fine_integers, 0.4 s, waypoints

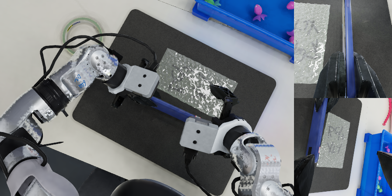R 267 -14 164, 38 58 -72, 80 20 57, 83. L 252 87 63, 1 -78 -63, -100 -3 3, 9. Camera 98 25 990, 16 8 -98, 46 -89 0
26706,-1384,16426,-16040,-24260,-11675,8265,25202,8724,6314,17293,-16464,7883,931

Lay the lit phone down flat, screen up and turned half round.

29269,-1145,15534,-19417,-20571,-4839,8320,25476,8933,5058,17208,-16829,7941,0
